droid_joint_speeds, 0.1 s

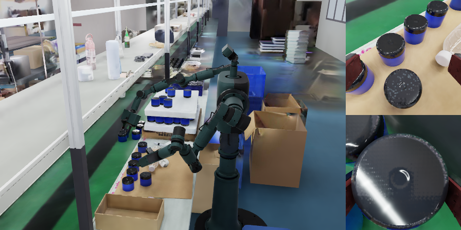R joints -17 91 127 10 -12 45 -58, 694 -164 24, 33 37 -87, 76 -66 0, 59. L joints -116 -101 50 -133 -36 128 50, 416 424 125, 61 -53 -59, -65 -76 0, 76. Camera 86 1829 897, 13 -93 -34, -99 -14 0

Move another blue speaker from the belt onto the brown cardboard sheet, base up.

[0.14, -0.03, -0.04, 0.15, -0.02, 0.00, 0.09, 0.49, 0.00, 0.00, 0.00, 0.00, 0.00, 0.00, 0.00, 0.12]
